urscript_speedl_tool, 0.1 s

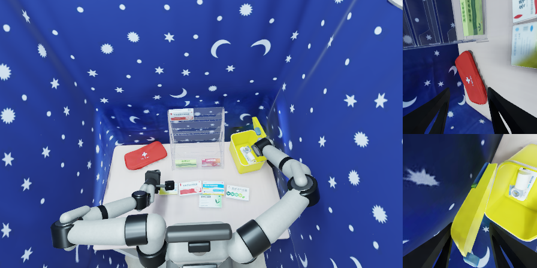R 340 1054 622, 42 71 56, -75 62 -23, 48. L -222 1109 471, 12 68 73, -7 74 -67, 50. Camera 1321, 0 84 55, 100 0 0

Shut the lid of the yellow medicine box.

speedl(in_tool([-0.030, 0.158, -0.038, 0.34, -0.05, -0.19]), a=5) # right
rq_move(142) # right
speedl(in_tool([0.000, 0.000, 0.000, 0.00, 0.00, 0.00]), a=5) # left
rq_move(115) # left
